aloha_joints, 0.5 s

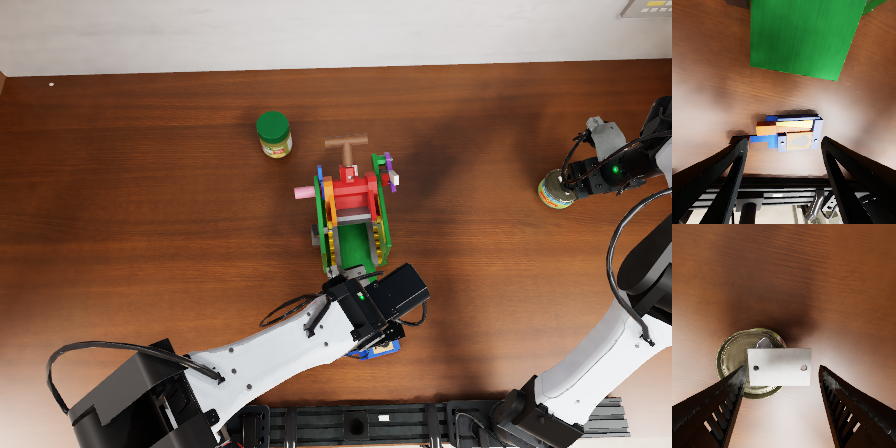R joints -29 128 101 -52 -9 -39, 427 -461 49, 25 4 -97, 17 -98 0, 73. L joints -60 95 58 -46 1 -74, 153 -16 53, 4 -12 -99, 25 -96 12, 73. Camera 67 31 785, 36 0 -93, -2 -100 -1
[-1.044, 1.663, 1.010, -0.795, 0.009, -1.284, 0.75, -0.513, 2.235, 1.766, -0.911, -0.164, -0.687, 0.75]

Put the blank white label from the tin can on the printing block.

[-1.044, 1.663, 1.010, -0.794, 0.009, -1.284, 0.75, -0.501, 2.235, 1.766, -0.910, -0.163, -0.685, 0.71]
